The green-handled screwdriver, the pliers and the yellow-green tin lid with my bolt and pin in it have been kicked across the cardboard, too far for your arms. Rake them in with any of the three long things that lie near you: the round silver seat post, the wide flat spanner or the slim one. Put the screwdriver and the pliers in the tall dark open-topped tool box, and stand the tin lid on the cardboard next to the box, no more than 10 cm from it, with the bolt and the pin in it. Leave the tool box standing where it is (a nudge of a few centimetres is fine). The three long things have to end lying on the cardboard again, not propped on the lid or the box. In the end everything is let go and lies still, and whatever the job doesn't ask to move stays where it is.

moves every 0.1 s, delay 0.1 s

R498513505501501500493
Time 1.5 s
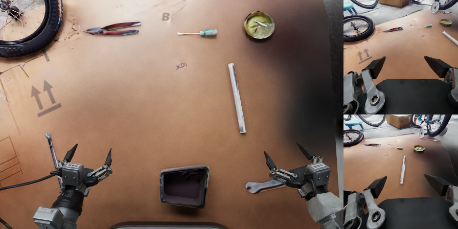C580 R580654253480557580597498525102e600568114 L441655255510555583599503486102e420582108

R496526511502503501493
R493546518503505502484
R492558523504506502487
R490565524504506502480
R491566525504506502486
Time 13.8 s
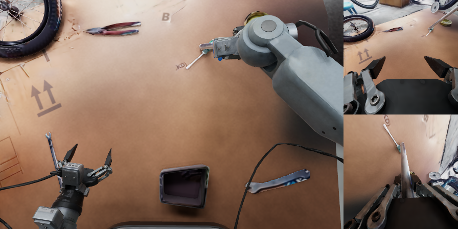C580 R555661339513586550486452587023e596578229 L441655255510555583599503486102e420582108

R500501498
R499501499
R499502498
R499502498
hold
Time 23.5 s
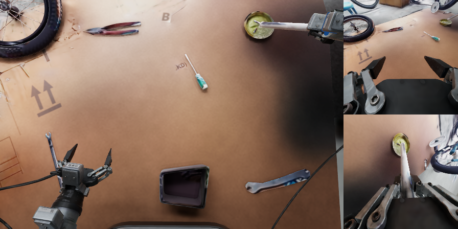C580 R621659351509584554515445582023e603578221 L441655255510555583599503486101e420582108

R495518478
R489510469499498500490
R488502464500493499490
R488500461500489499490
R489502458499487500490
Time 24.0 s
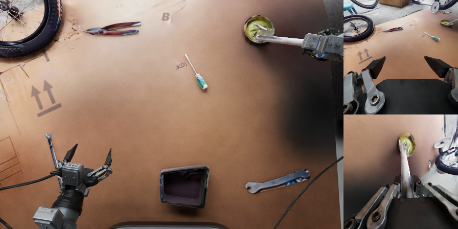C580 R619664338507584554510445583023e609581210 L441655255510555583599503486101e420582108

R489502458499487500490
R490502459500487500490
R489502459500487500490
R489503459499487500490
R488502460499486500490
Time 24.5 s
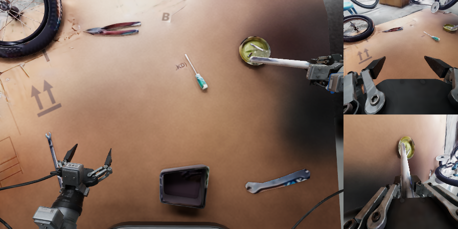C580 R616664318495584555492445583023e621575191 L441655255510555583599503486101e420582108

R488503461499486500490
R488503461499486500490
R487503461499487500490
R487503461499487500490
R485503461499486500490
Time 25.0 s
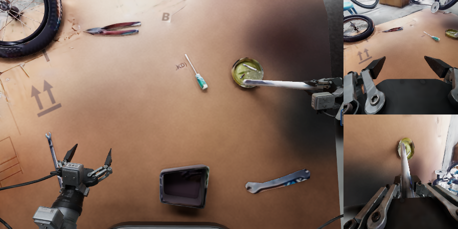C580 R611664300482584552472445579023e628564179 L441655255510555583599503486101e420582108

R485503461499486500490
R484504461499486500490
R484505461498487499490
R483505460498487499490
R481505460498486500490
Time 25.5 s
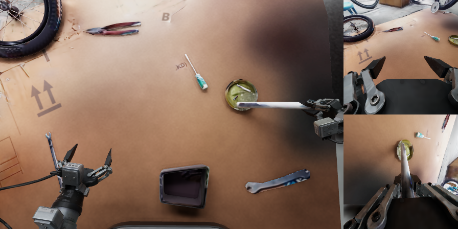C580 R605663283471583547454445570023e633551173 L441655255510555583599503486101e420582108

R480505460498486500490e504479494
R480504461498487500490
R479503461499487501490
R479503461499487500490
R478505459498487500490
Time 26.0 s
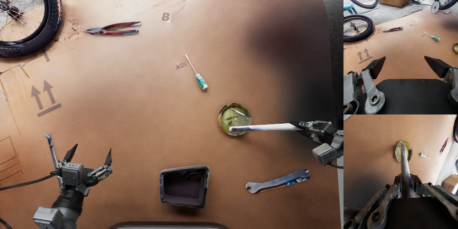C580 R596663266461584539439445557023e635539171 L441655255510555583599503486101e420582108

R477504459498487500490
R478503460498490500490
R480503461498492500490
R483503465498495501490
R487503470
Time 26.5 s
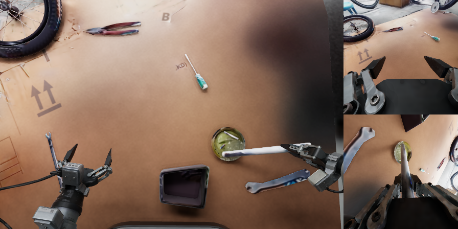C580 R587664248455584531430446546023e636529173 L441655255510555583599503486101e420582108

R493503481
R496503489
R499502495
R500502496
R500501497
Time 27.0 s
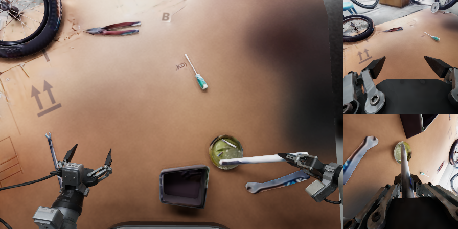C580 R585664243455584529429446545023e635525174 L441655255510555583599503486101e420582108

R500501498
hold
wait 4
R503490509 L502500503501507498500
R507479518 L503499507503513496500
R506462533503500501490 L499500512505520496489
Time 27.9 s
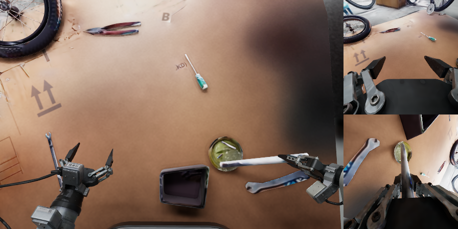C580 R586663243454585528429447547023e635524174 L443655256517554582598501479101e416582111

R501453537504499503490 L502501513506526494489
R482467531505498509490 L498502515506528494486
R467484525506497514490 L497503515506528494492
R459496519505497516490 L497503516506527494489
R462497522506498516490 L497504515505526494492
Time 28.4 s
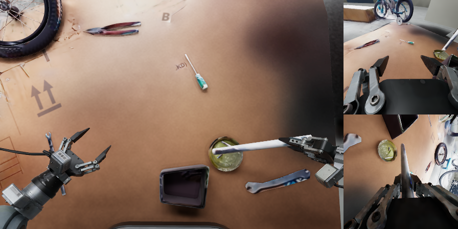C580 R577649255441575530437434541023e635526174 L446653261561539568576495435085e393584129

R460497525507499516490 L498504515505526494489
R458499524507499516490 L498504516505525494493
R456500525507498517490 L498504516505523495491
R455501525506498517490 L498503516505522495494
R454502526506499516490 L498502515504519495492
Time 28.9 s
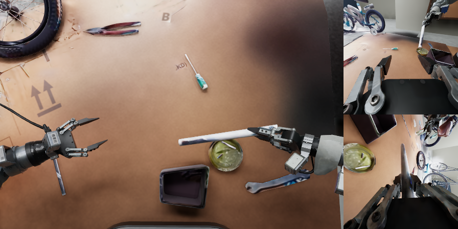C580 R554650263421552532457415532023e631556170 L448653266591525534536496407071e384592160

R452502526506498516490e480546523 L499502515503516495494
R449503526506498517490e480540533 L500502512502512496494e502499550
R449505527506498516490 L500501511502509497500e496491545
R447506526505498515490 L497505503501506500500
R446504526505498515490e466538538 L498504502
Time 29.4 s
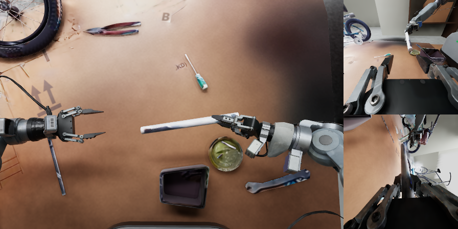C580 R527652273408524531483404522023e619580180 L448652271598517512512500401063e385595184

R459503522504499512490
R471503517503499508490 Le491490505
R489502511502500503490e491505517 Le491490505
R497498507e500497510 L499502498
R502498504
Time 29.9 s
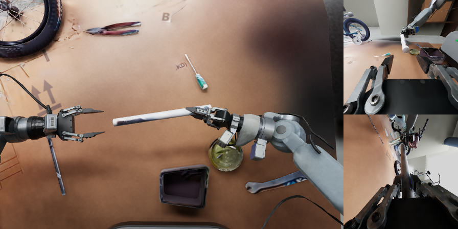C580 R510654279405508529497402518023e608591192 L448653271598517511511500401062e383593187

R501497503
R500497504
R501496504
R500497503
R500498502
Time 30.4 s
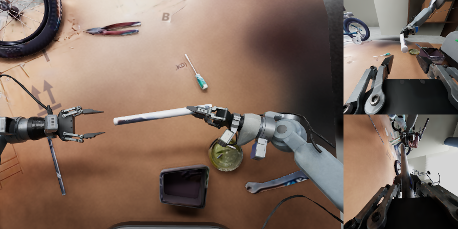C580 R511654280405508530497402517023e608591192 L448653271598517511511500401062e383592187

R500498501
hold
hold
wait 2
L513501501
L526503502
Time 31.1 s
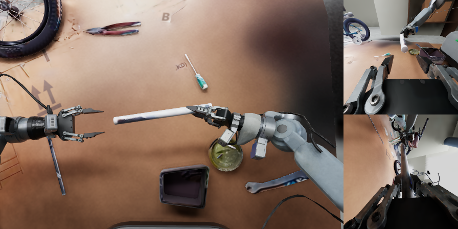C580 R511653280405508530497401517023e608591192 L449653272598517512512500401062e383593187

L542503499499501499490
L549504498499501499490
L543502499500501499485e505503504
L533500499500501500490e502501505
L516500499500501501460
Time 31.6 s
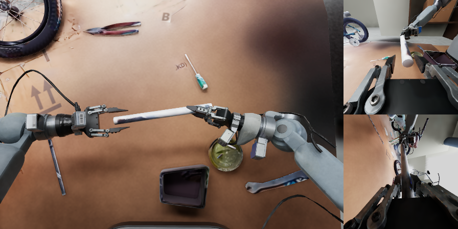C580 R511653280405508530497401517023e608591192 L468654274598516512512500401049e386595188

L506499499500501500460
L501501499499500500464
L501501498499501500477
L501502497499501500477
L501502497500501500477
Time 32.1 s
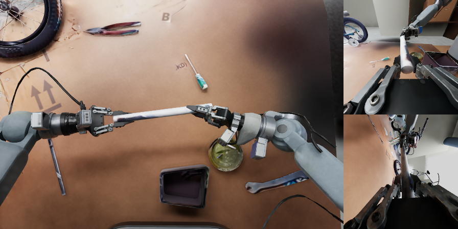C580 R511653280405507530498401517023e608591192 L470654274598517512512500401023e386595189

L501502497
L500501497
L500501497
L500501497
L500501497
L501501498
L501501498
hold
R500501501500500500537 L500500500
R500501501500500500537 L500500501
R513501502500500500532 L500499504
R526502502500500500513e511484513 L499496510
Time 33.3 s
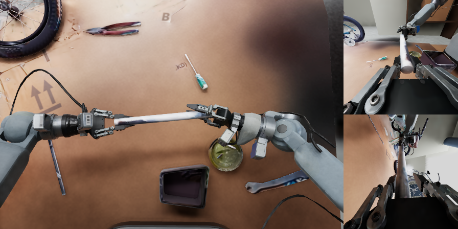C580 R511653280405508530497401517047e608591192 L470655272598517508509500400023e387595189

R541509506496503501500e512482515 L488495510
R547514509493504501500 L478495509
R535518511489508503500 L466493521502496505490e484484507
R522519514486511504500 L462489534503495509490e481478512
R508520510485510505500 L463481546505495512490
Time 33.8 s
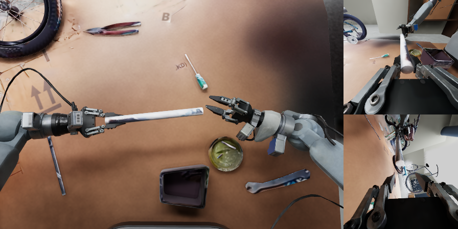C580 R528656287408505539506404528059e611584199 L461655275597522511511500401023e383592190

R504518510485510505500 L469481549505496514490
R501517510484511506500 L472478551506496514490
R500515509484511507500 L473477552506495514490
R499515509484512508500 L476478550506495515490
R500516510483512507500 L477478550506495515490
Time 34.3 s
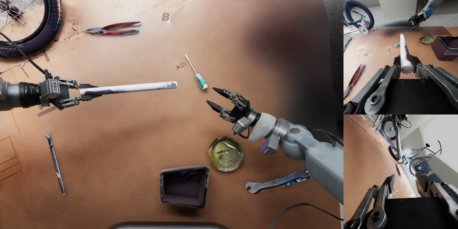C580 R531663295418509557525417550059e611584201 L444649296587546518516510402023e377582198

R499517509482513507500 L480478549506495514490
R500515511483513508500 L481479549506495515490
R501516510482513509500 L484481548506496515490
R501516512482514508500 L486480549507496515490
R499516512482515508500 L489483549507495515490
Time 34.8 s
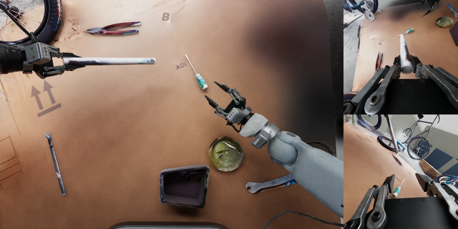C580 R533671303433520572550441564059e610585199 L433642317568568527517521404023e376575208

R499515513481515509500 L489485548506495515490
R499516514480515510500 L492487548506496514490
R500516516480516510500 L492488549506495515490
R499517517479516510500 L492491548506495515490
R500517518479517510500 L494492548506496514490
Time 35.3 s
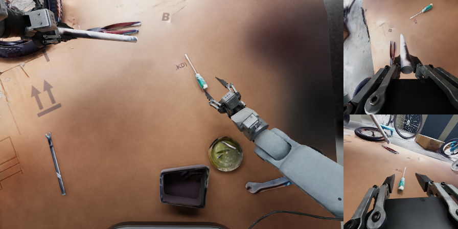C580 R535681311452540578576475560059e608587200 L427640339543582537515533407023e383571222

R500522522481516510500 L493496548506495514490
R499528522483514509500 L493497548506495515490
R501531516490508504500 L493501548506495515490
R502528511497503500500 L494502549506495514490
R504519504 L493513543504496512490
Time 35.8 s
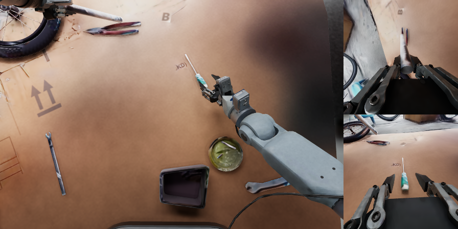C580 R533693320462556574589501545059e600593204 L424641361517588545510544411023e396568238

R504508501e494505498 L491522538504496510490
R503501500e498503496 L490527521502496506490
R500502498 L490527508501497502490
R499503497 L492514504
R499502498 L495504502
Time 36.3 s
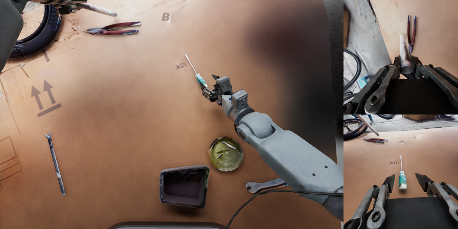C580 R534696321463556574590500544059e597595205 L422653372505588548507548412023e412566248

R499502498 L498497504
R500502498 L499496505
L499496505
L499495505
L500496504
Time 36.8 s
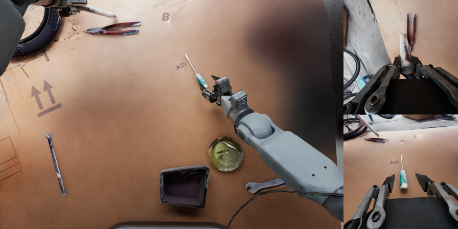C580 R534696320463556574590500545059e597595205 L422654372504588548508548412023e413567248

L500496503
L500498502
hold
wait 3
R495508505501499500500
R491517510501498500500
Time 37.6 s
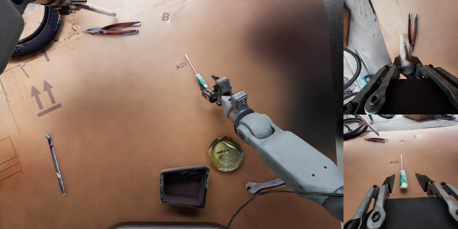C580 R534697321463556574589500545059e596596205 L421653373504587549508549413023e413567248

R492521512501498500500
R498521511
R502521508
R502518506
R504510504500500499460
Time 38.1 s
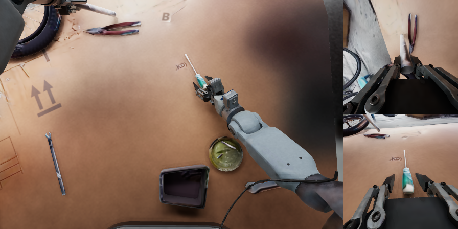C580 R529707324461555573588501547059e585600210 L421653373504587549508549413023e413567248

R504503503500500499460
R502498503501500500460
R500497503501499500470
R500498502500500500472
R500498503500500500472
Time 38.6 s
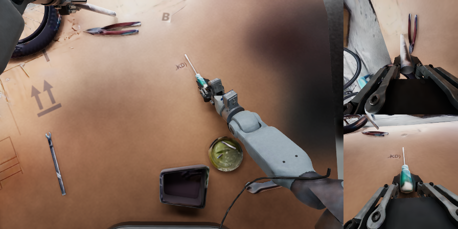C580 R530709324461556573588500547028e582601211 L421653373504587549508549413023e413567248

R499498502501500500472
R500498502
hold
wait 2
R500487499
R500474499
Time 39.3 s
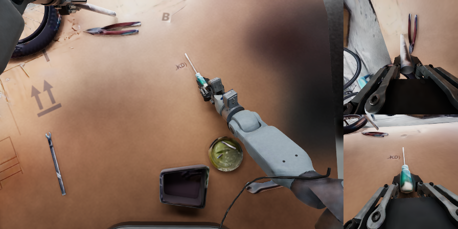C580 R530708325461556573588500547028e584600211 L421653373504587549508549413023e413567248

R500463490500497499490
R497458482500495498490
R497462466500490496490
R495468453500487494490
R498475445499486492490
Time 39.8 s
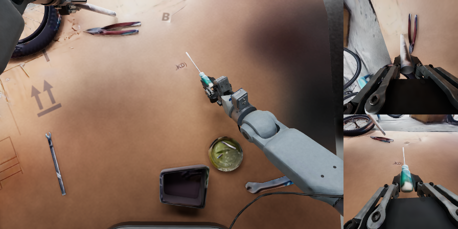C580 R532691316458558570583494555028e602591204 L421653373504587549508549413023e413567248

R496476445499485492490e534473473
R495476446499484491490e530473474
R496476447499485492490
R496474449500485492490
R495476447499484491490
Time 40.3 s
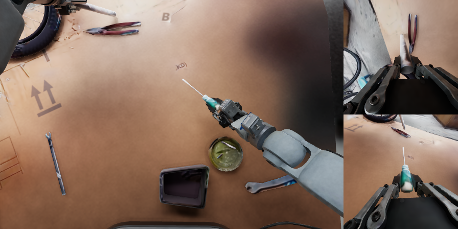C580 R534679290452566558564481575028e620576193 L421653373504587549508549413023e413567248

R494475448499485491490
R493473451500485492490
R491473450500485492490
R492474451499485491490
R490474451499484491490e510476485
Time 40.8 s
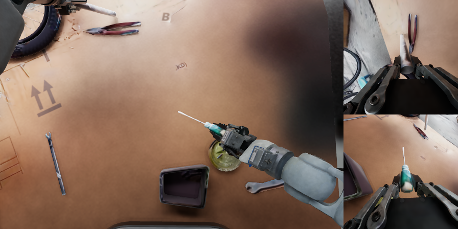C580 R533668265450575544537473589028e629560187 L421653373504587549508549413023e413567248

R489475453500484490490e508479486
R487480453499482489490
R485483454499481489490
R484486458500480488490
R482488457499478487490
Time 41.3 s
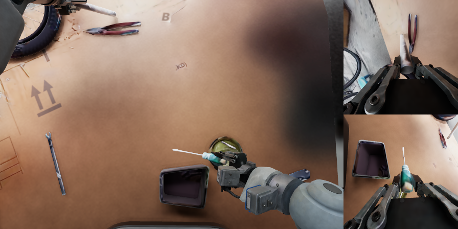C580 R529659241456585528501469595028e632551183 L421653373504587549508549413023e413567248

R480490462499480489490
R480491467500483490490
R484494475499487493490
R486495481499491496490e494516506
R492498487500493496490e494515503
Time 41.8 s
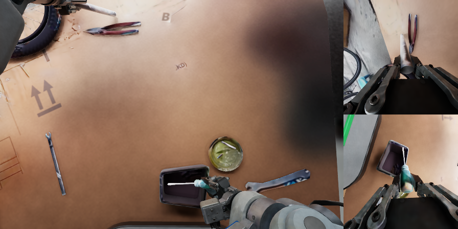C580 R522655224466593516466472590028e630556189 L421653373504587549508549413023e413567248

R490498484499493496490
R494498491500496498490
R497498497
hold
hold
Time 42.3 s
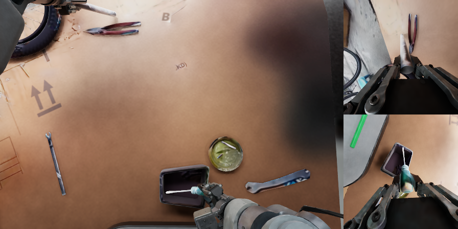C580 R519654220469594514459474587028e628561191 L421653373504587549508549413023e413567248

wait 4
R499512499
R499523499
R500536497
R500542497
R500544496e489526493
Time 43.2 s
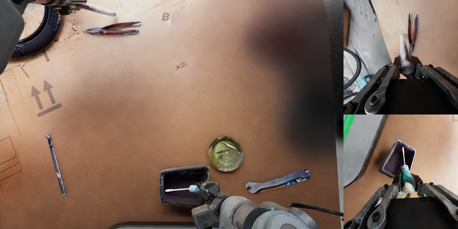C580 R519664220468594514459473587028e626565190 L421653373504587549508549413023e413567248

R501544497499500498490e488527490
R501536498
R500529499
R500522501
R500519499
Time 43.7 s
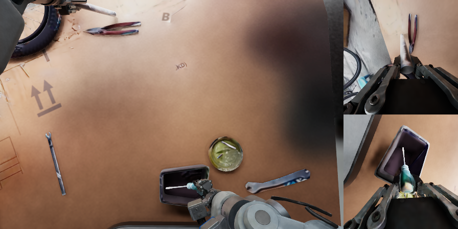C580 R518681219470594513458474587028e622574188 L422653373504587549508549413023e413567248

R500511500500500500515e496508492
R500504499500500500515e498506492
R500501500500500500513
R499500501500500500505
R499500501
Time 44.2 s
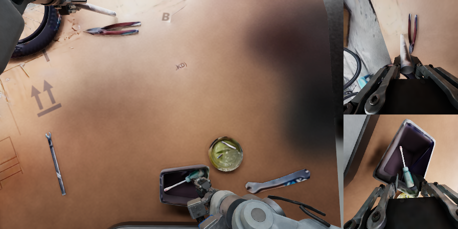C580 R518685219470594513458474587041e621577186 L422653373504587549508549413023e413567248

hold
hold
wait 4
L498502498
L496504497
L495505496
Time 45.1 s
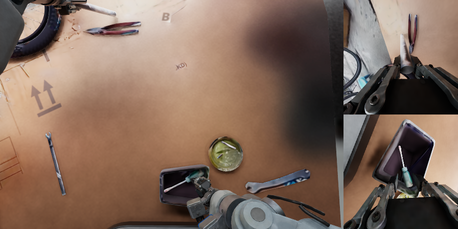C580 R518685219470594513458474587042e621577186 L421653373504587549508549413023e412567248

L495505495
L496504495
L496504496
L498506497
L499507498
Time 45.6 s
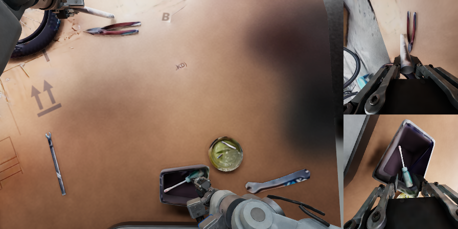C580 R518685219470594513458474587042e621577186 L419655371504587549508549413023e410568246

L499506498
L499507498
L500508499
L500510498
L500510498
